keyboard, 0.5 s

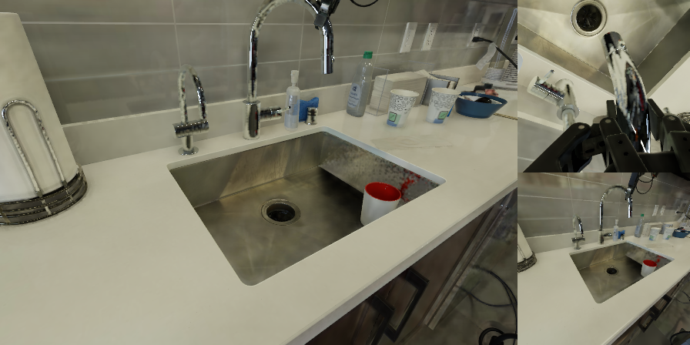R 136 10 655, -33 94 -12, -29 -22 -93, 28. Camera 329, 1 52 86, 100 -2 0

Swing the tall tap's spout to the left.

> a38 r1 s38 e17 x28
